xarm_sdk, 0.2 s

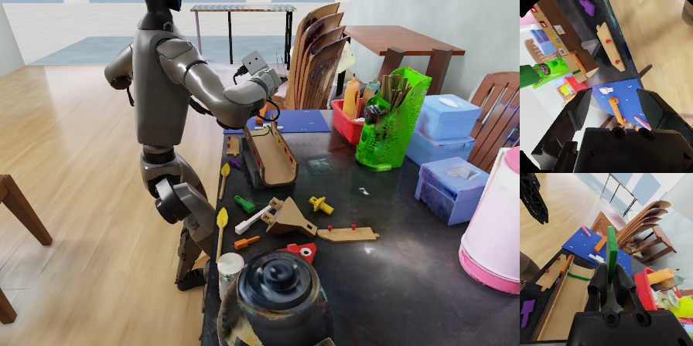R 252 -27 221, 28 89 -35, 88 -8 48, 6. L 124 151 116, 56 -44 -70, -36 63 -69, 65. Camera -124 -886 519, 33 78 -54, 92 -39 0
right.set_servo_cartesian([252.4, -26.6, 221.4, 126.7, -53.6, 131.9])
right.set_gripper_position(61)
left.set_servo_cartesian([123.8, 151.3, 115.8, -135.6, 11.4, -139.2])
left.set_gripper_position(677)

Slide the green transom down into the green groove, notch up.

right.set_servo_cartesian([255.7, -25.7, 217.2, 133.0, -44.7, 132.2])
right.set_gripper_position(0)
left.set_servo_cartesian([118.5, 151.6, 113.1, -136.2, 10.1, -138.9])
left.set_gripper_position(671)
